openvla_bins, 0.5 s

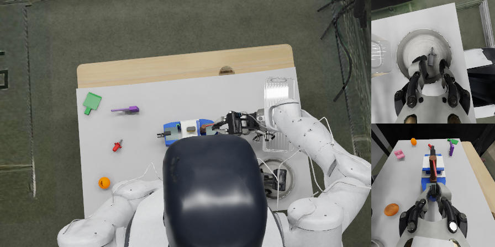R 101 14 1546, -93 15 33, -10 -98 16, 11. L 283 212 1585, 67 17 72, -8 98 -16, 28. Camera 1625, 0 -16 -99

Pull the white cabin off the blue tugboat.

128 128 128 128 128 128 0 127 126 118 128 128 128 69
